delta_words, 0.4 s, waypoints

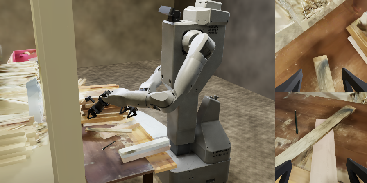R -95 858 1858, -63 53 -56, -66 0 75, 81. L -321 828 1780, -62 76 20, 30 0 95, 60. Camera 979, 0 34 94, 100 0 0

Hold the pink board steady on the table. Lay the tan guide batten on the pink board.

R left 4 up 1 away 4 cw 1 tipleft 1 open 1 L right 4 down 5 away 3 tipaway 0 open 2
